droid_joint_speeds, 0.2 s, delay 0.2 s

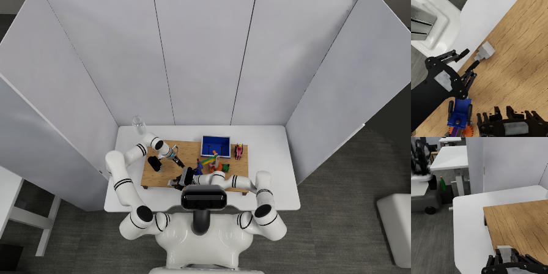R joints 48 111 -146 -80 -131 -30 176, 284 158 161, 16 71 -68, 98 -21 1, 25. L joints -65 -73 147 72 -100 -57 -167, 393 132 205, 8 -28 -96, 77 62 -12, 18. Camera -162 13 1510, 48 -2 -87, -1 -100 2

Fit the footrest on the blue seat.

[-0.02, -0.04, -0.08, 0.08, 0.13, 0.13, -0.12, 0.57, 0.00, 0.00, 0.00, 0.00, 0.00, 0.00, 0.00, 0.71]
